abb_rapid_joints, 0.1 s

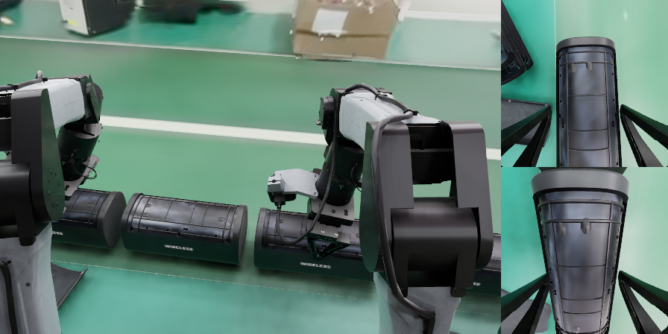R joints 9 117 95 -67 -10 -82, 386 -89 77, -1 17 -99, 100 2 -1, 98. L joints 16 118 93 -57 -28 -70, 385 372 86, 0 48 -88, 100 -3 -1, 97. Camera -138 -52 647, 76 11 -64, 14 -99 0
T_ROB_R: MoveAbsJ [9.5,117.4,95.2,-66.9,-9.6,-81.7], vmax, fine, tool0;
T_ROB_R: g_MoveTo 97.7;
T_ROB_L: MoveAbsJ [16.1,117.6,92.9,-56.7,-27.7,-70.0], vmax, fine, tool0;
T_ROB_L: g_MoveTo 97.3;

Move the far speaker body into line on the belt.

T_ROB_R: MoveAbsJ [9.1,113.0,93.5,-66.0,-9.0,-80.8], vmax, fine, tool0;
T_ROB_R: g_MoveTo 98.2;
T_ROB_L: MoveAbsJ [15.1,113.5,91.6,-56.6,-25.9,-68.9], vmax, fine, tool0;
T_ROB_L: g_MoveTo 98.2;
